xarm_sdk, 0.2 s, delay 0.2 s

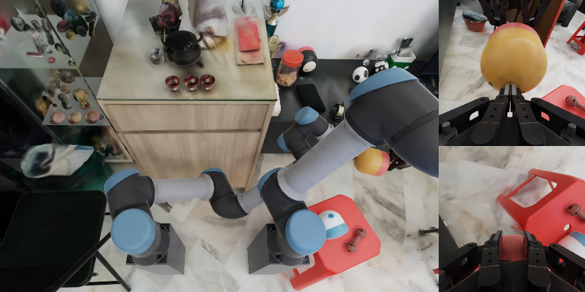R 300 -697 204, -16 18 -97, -94 27 21, 30. L 342 -555 197, -32 -79 -52, -95 25 20, 1. Camera -152 18 1104, 51 -2 -86, 0 -100 2
right.set_servo_cartesian([299.9, -696.7, 203.9, 167.9, 7.1, -107.4])
right.set_gripper_position(303)
left.set_servo_cartesian([342.4, -554.9, 197.0, 159.0, -56.3, -87.2])
left.set_gripper_position(12)

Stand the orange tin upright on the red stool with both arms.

right.set_servo_cartesian([275.5, -680.8, 188.4, 168.1, 7.8, -112.9])
right.set_gripper_position(302)
left.set_servo_cartesian([320.7, -554.2, 174.3, 158.5, -55.8, -93.2])
left.set_gripper_position(1)
